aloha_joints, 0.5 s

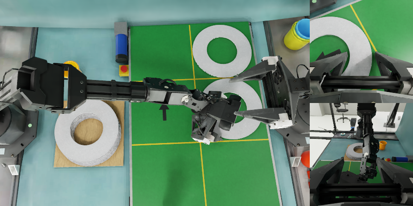R joints 1 -55 70 -3 -8 1, -7 -183 273, -3 99 -12, 100 3 2, 67. L joints 3 49 -26 -39 33 56, -37 -205 46, -31 -63 -71, -90 44 1, 58. Camera -160 -4 769, 28 0 -96, -4 -100 -1
[0.052, 0.852, -0.458, -0.680, 0.573, 0.972, 0.87, 0.022, -0.961, 1.227, -0.044, -0.144, 0.024, 1.00]

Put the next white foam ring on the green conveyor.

[0.048, 0.687, -0.249, -0.739, 0.525, 1.042, 0.88, 0.022, -0.961, 1.227, -0.044, -0.144, 0.024, 1.00]
